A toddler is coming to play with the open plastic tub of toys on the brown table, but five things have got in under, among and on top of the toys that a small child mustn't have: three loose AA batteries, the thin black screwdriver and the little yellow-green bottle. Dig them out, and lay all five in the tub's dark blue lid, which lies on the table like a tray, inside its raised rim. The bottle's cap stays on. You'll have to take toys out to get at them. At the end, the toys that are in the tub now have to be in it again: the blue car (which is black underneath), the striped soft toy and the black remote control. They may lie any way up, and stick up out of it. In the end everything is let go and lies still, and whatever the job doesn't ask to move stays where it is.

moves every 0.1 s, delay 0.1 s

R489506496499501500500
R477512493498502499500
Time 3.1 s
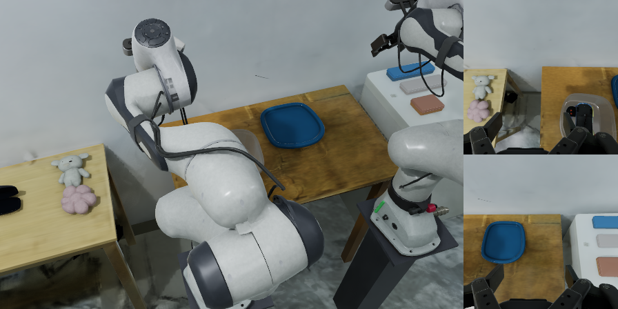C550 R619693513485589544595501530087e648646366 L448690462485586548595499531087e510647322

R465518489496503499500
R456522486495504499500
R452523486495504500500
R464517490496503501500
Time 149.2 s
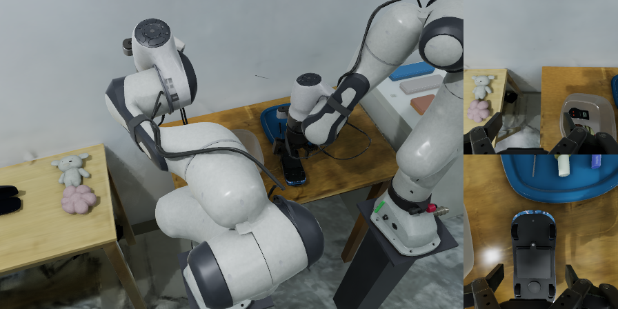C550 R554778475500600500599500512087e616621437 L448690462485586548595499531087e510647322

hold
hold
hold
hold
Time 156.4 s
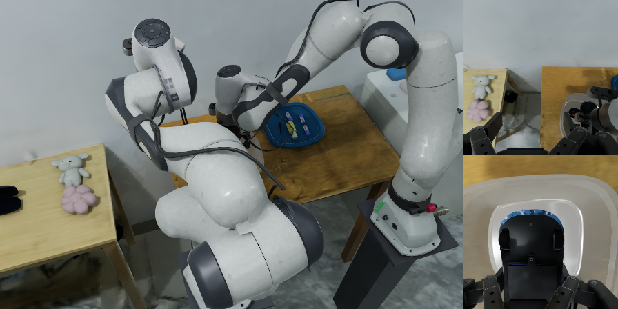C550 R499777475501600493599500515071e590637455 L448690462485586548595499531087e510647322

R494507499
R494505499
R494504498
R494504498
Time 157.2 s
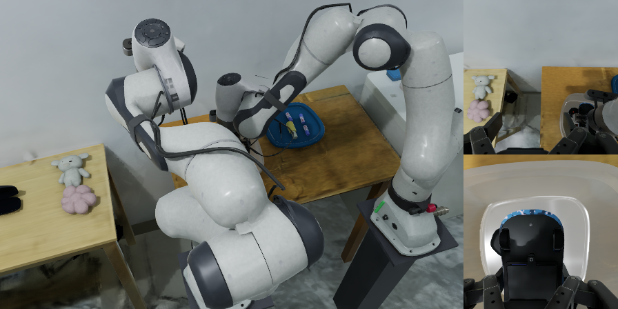C550 R499782474501600493599500515071e588640457 L448690462485586548595499531087e510647322

R494495500
R494495500
R495495500
R496496499
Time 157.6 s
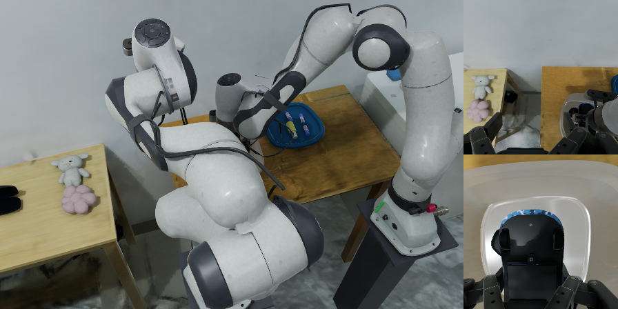C550 R498782474501600493599500514071e588640457 L448690462485586548595499531087e510647322

R497497499500500500516
R499498499500500500516
R500499499500500499516
R501499499499500499513
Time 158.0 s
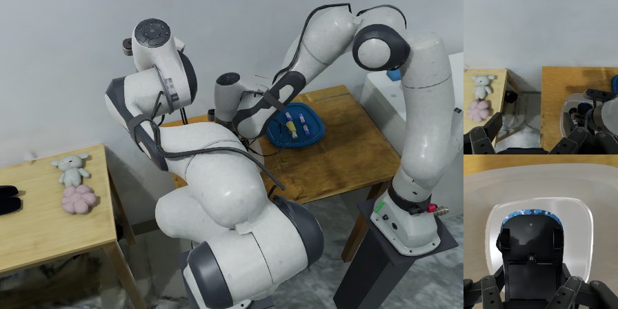C550 R497781474500600494599501514086e587640457 L448690462485586548595499531087e510647322

R503500499
R503501498
R503501498
R502501499
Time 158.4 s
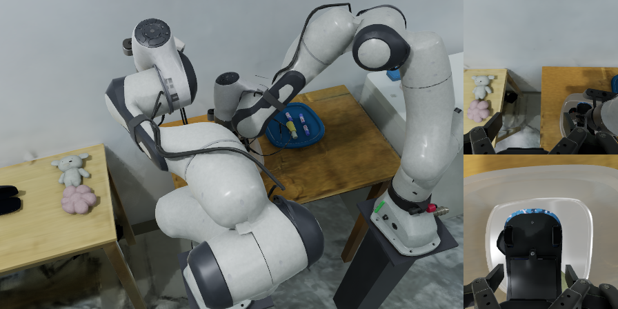C550 R497781474501600494599500514087e587640457 L448690462485586548595499531087e510647322

hold
hold
hold
hold
hold
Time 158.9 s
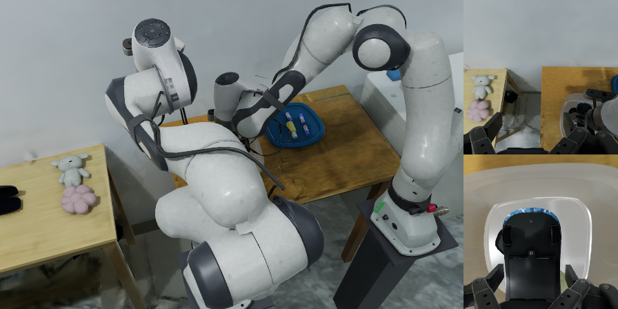C550 R498781474501600493599500514087e587640457 L448690462485586548595499531087e510647322

hold
hold
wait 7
R499487500
R499475501
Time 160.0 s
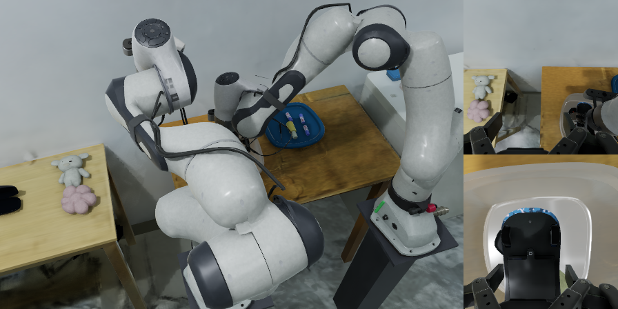C550 R498781474501600493599500514087e588639457 L448690462485586548595499531087e510647322

R499458503
R501444505
R504432507502499500500
R507427508503499500500
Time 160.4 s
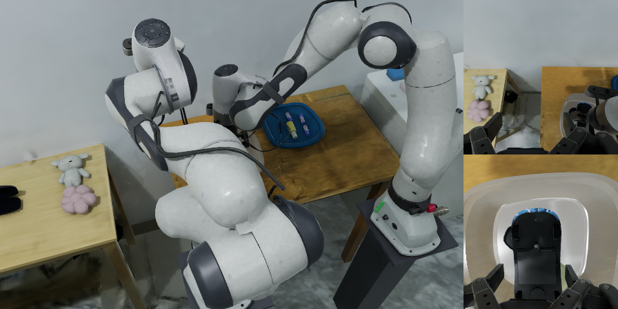C550 R496770475501600492599500514087e592636454 L448690462485586548595499531087e510647322

R519429513504499500500
R529432518504499501500
R542442524504500501500
R554450527504500500500
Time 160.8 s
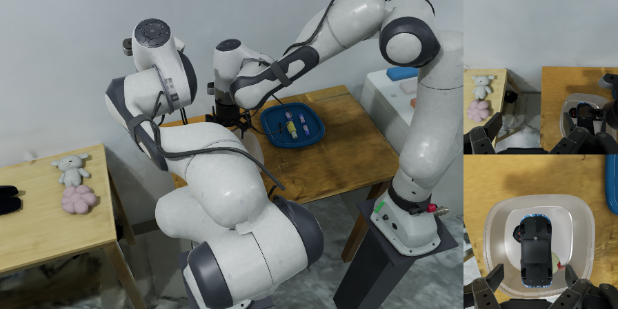C550 R500751479500600494599501514087e601628447 L448690462485586548595499531087e510647322

R562456528505500500500
R565459528505500500500
R565459528505500500500
R565458528505500500500
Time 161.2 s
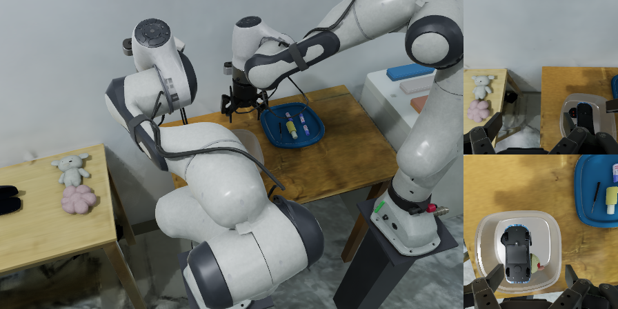C550 R515739488500600496599500514087e612622439 L448690462485586548595499531087e510647322

R549468519504500501500
R532479509503500501500
R517490501
R509497497
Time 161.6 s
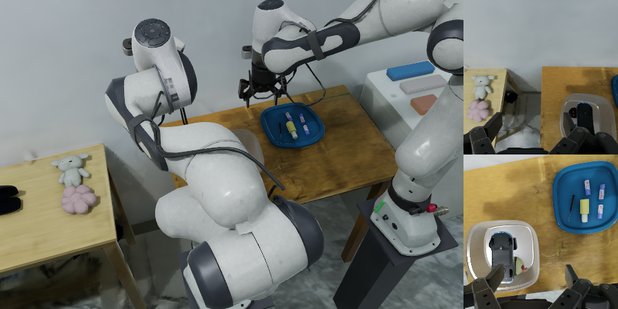C550 R526731493500600499599500514087e619619433 L448690462485586548595499531087e510647322

R506498498
R505498499
R504496499
R504496500
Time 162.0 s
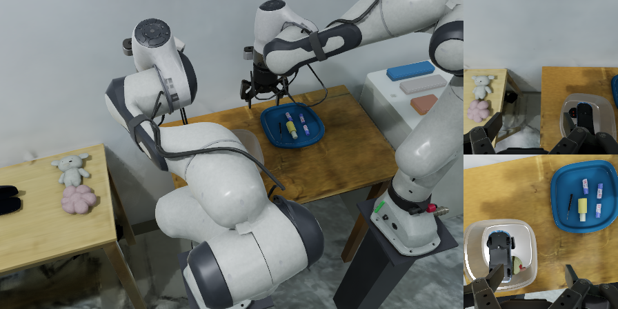C550 R527732493500600499599500514087e620619432 L448690462485586548595499531087e510647322

R503496500
R501498500
hold
hold
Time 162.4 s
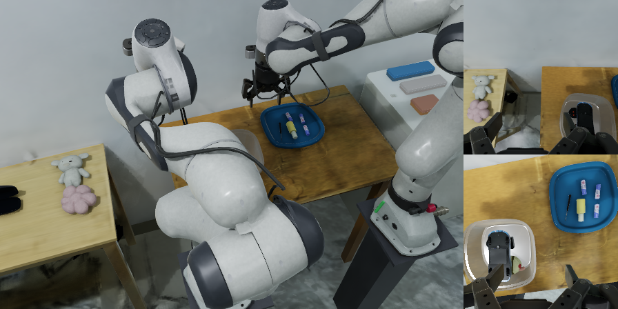C550 R528731493500600500599500514087e621619430 L448690462485586548595499531087e510647322

R498502501
R498501501
R499501501
hold
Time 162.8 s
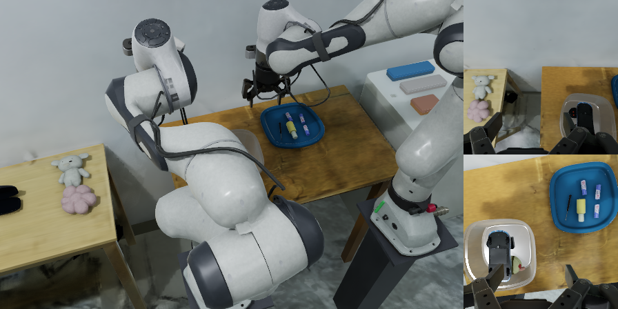C550 R528731493500600500599500514087e621619430 L448690462485586548595499531087e510647322

hold
hold
hold
hold
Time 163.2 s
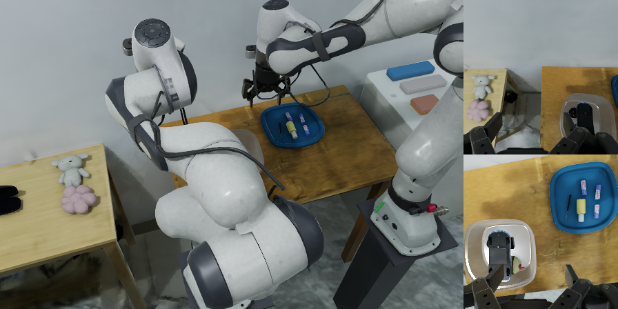C550 R528731493500600500599500514087e621619430 L448690462485586548595499531087e510647322

hold
hold
hold
hold
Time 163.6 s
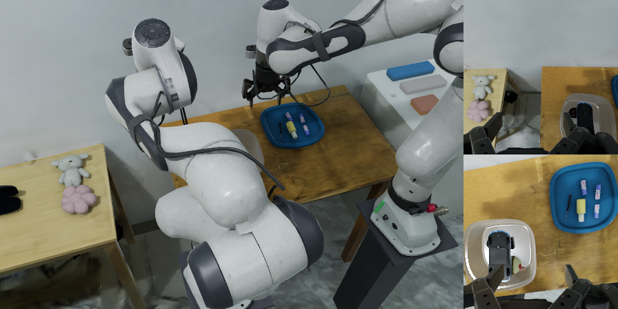C550 R528731493500600500599500514087e621619430 L448690462485586548595499531087e510647322

hold
hold
hold
hold
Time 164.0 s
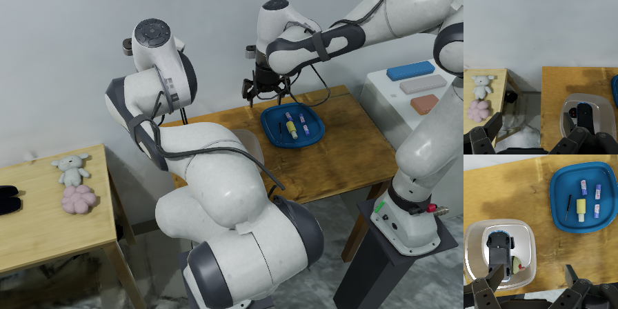C550 R528731493500600500599500514087e621619430 L448690462485586548595499531087e510647322

done
